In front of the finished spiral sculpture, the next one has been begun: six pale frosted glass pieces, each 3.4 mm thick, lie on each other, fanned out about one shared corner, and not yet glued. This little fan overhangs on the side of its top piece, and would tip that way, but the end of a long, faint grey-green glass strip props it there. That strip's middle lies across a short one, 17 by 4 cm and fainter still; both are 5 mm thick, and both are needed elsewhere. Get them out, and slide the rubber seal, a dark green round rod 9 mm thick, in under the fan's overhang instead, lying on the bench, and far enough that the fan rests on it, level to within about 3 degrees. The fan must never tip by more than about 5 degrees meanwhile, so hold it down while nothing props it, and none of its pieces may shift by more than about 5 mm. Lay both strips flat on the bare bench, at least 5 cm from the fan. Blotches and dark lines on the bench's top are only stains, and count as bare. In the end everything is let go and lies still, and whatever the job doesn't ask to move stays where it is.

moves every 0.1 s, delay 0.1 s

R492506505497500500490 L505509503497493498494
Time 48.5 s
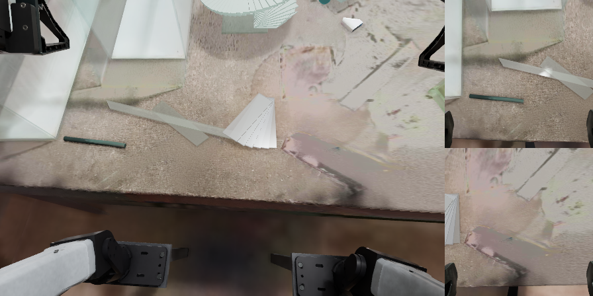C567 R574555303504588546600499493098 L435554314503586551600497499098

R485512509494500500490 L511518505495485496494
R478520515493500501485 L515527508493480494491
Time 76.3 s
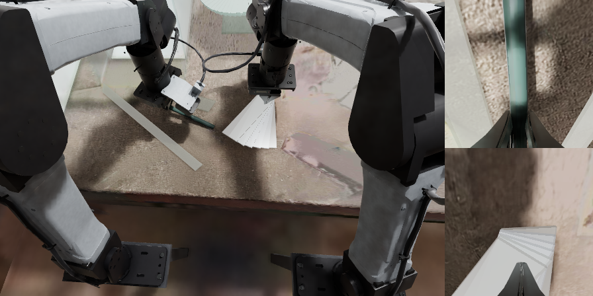C567 R524622335500600500600500497000 L462625333498600501461500408013

R501505495 L508505495497502498500
R501505495 L508504496498502498500
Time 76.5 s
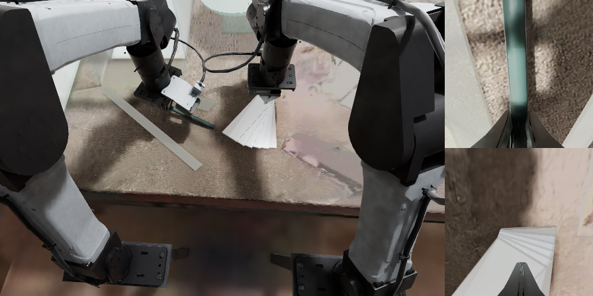C567 R524622335500600500600500497000 L462625333498600501461500408013

R501505495 L507503496
R501505495 L506501497
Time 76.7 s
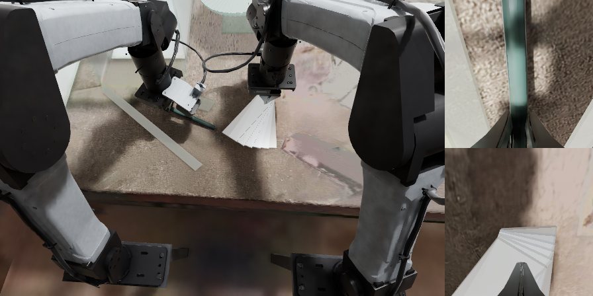C567 R524622335500600500600500497000 L463626332498600500460499408013

R501505495 L503499499
R501505495 L501498501
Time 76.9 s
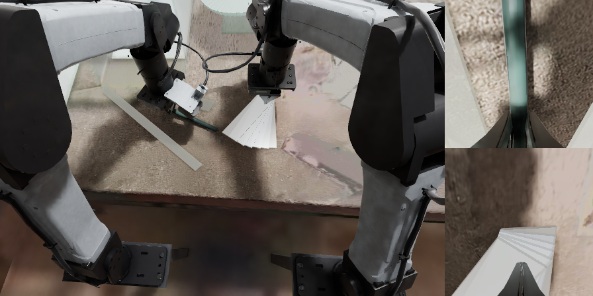C567 R524622335500600500600500497000 L464627331499600499459498409013

R501505495 L500498501
R502505495 L499498501
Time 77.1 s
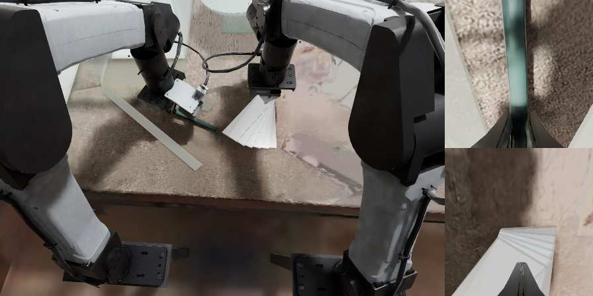C567 R524622335500600500600500497000 L464627331499600499459498409013

R501505495 L499498501
R501505495 L499498501
R501505495 L499498501
R501505495 L499498501
R501505495 L499498501
R501505495 L499499501
R501505495 L500499501
R501505495 L500498501
R501505495
R501505495
R501505495
R501505495
R501505495
R501505495
R501505495 L508500498
R501505495 L517502496
R501505495 L524503492
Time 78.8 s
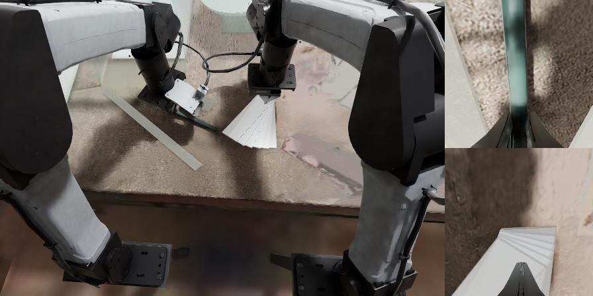C567 R524622335500600500600500497000 L466627331499600499458499409013

R501505495 L524504491
R501505495 L515504492499497500500
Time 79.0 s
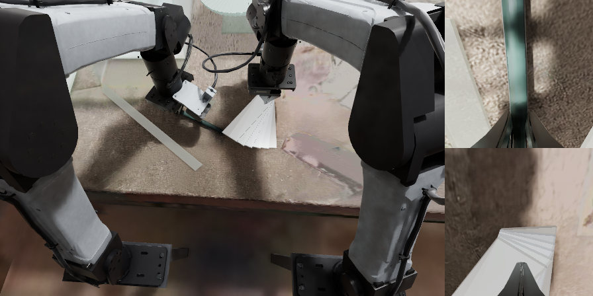C567 R524622335500600500600500497000 L470627330500600499456499410013

R501505495 L512504493499496500500
R501505495 L512505494499496500500
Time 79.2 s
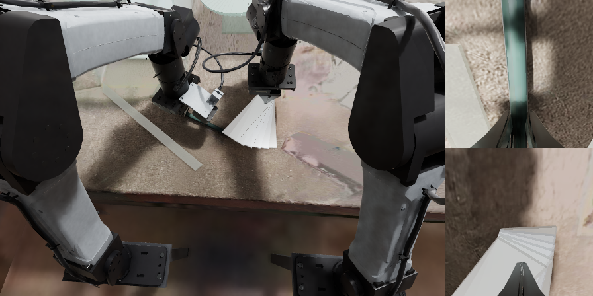C567 R524622335500600500600500497000 L473627329500600499456499410013

R501505495 L513505493499497500500
R501505495 L511506493499497501500
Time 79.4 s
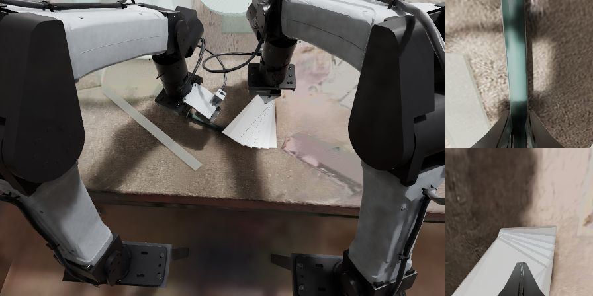C567 R524622335500600500600500497000 L475627329500600500456499410013

R501505495 L509506494499497501500
R501505495 L508507494499497501500
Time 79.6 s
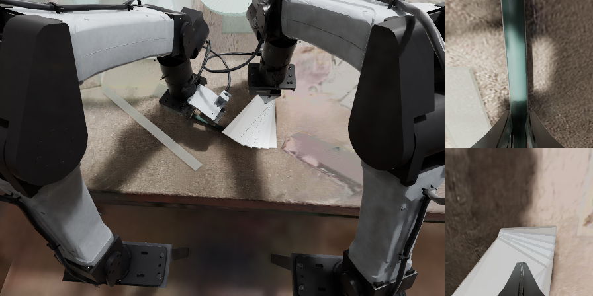C567 R524622335500600500600500497000 L477627328500600500456500410013

R501505495 L507507494499497501500
R501505495 L506508494499497501500
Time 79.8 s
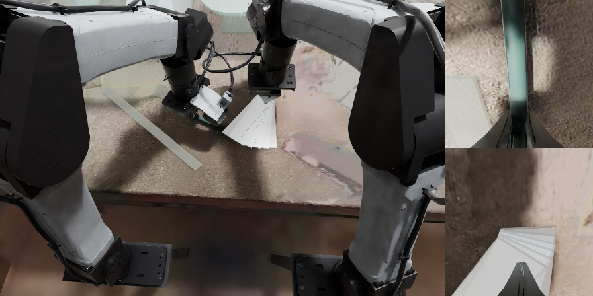C567 R524622335500600500600500497000 L479627328500600500456500410013

R501505495 L505507494498497501500
R501505495 L503507495498497501500
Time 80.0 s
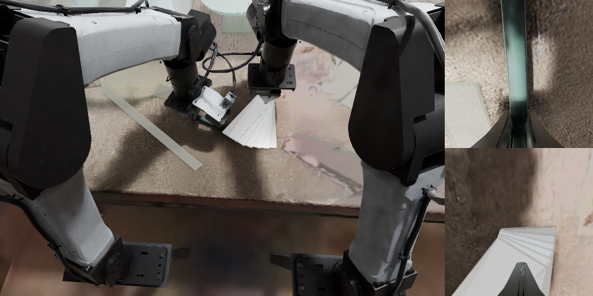C567 R524622335500600500600500497000 L480627327500600500457500410013

R501505495 L501507496498497501500
R501505495 L499507497498498501500
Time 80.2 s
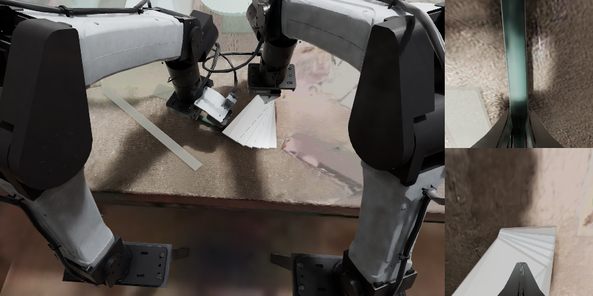C567 R524622335500600500600500497000 L480627327500600500457500410013

R501505495 L499507497
R501505495 L499507497
